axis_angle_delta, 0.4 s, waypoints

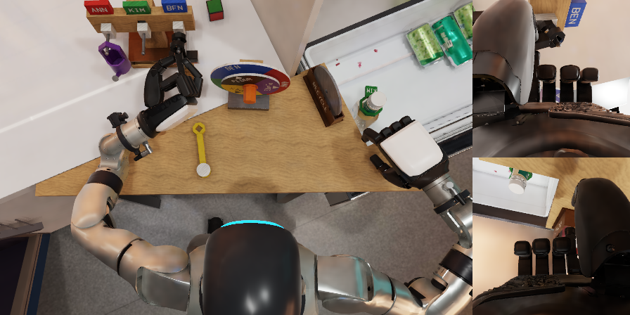R 244 -257 78, 16 57 -81, 73 48 49, 36, tips -65 74 187, -70 128 192, -56 85 122, -74 95 116, -93 101 109. L 420 141 131, 97 -22 3, 22 97 -9, 15, tips -24 -78 193, -25 -114 197, -29 -83 134, -49 -87 131, -70 -93 128. Camera 81 27 878, 18 0 -98, -1 -100 0

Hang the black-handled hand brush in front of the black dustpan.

right position: 0.0 0.0 0.0; gripper: 3.6; thumb: 0.0 0.0 0.0; index: 0.0 0.0 0.0
left position: 0.2 -0.1 -0.2; rotation: 0.04 -1.00 -0.07 0.9; gripper: 0.0; thumb: 0.0 0.0 0.0; index: 0.0 -0.1 0.0
